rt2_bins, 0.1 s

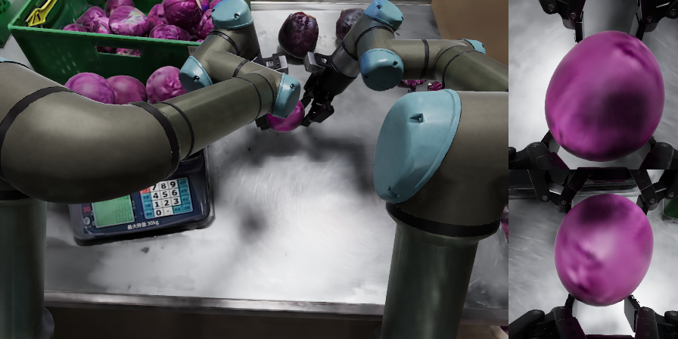R 677 -49 96, -8 47 -88, 99 14 -1, 54. L 668 55 96, 4 -19 -98, -98 -18 0, 81. Camera -6 15 859, 55 6 -83, 6 -100 -3

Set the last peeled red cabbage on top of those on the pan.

0 127 131 131 128 128 128 98 127 131 131 128 128 128 21
